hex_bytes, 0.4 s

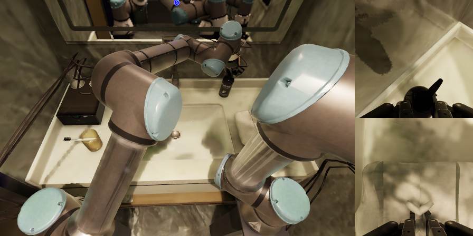R 434 683 495, 7 100 1, -99 7 -7, 16. L 287 604 734, 29 90 32, 73 1 -68, 28. Camera 763, 2 80 60, 100 -3 0

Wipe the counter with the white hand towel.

800800800800800800FEF8007ED82E800800800FEA
